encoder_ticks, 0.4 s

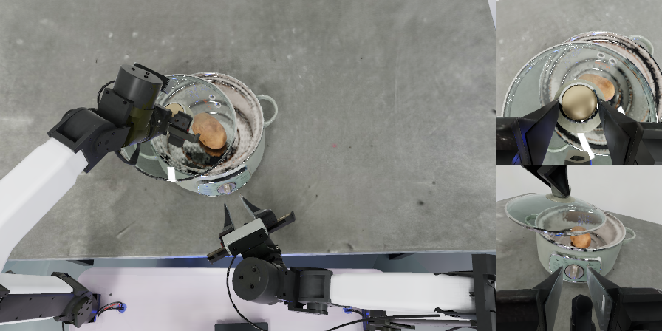R joints 84 73 30 10 53 22, 180 -9 159, 85 41 -35, 45 -89 5, 29. L joints -33 84 74 -44 -5 -4, 340 109 206, 52 -26 -82, -45 -89 -1, 45. Camera -12 -36 913, 34 0 -94, 1 -100 0
3002,2877,2393,2167,2654,2303,29,1671,3003,2893,1547,1986,2007,45

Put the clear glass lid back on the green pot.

3017,3015,2313,2474,2736,2268,28,1629,3071,2926,1627,2013,2043,0
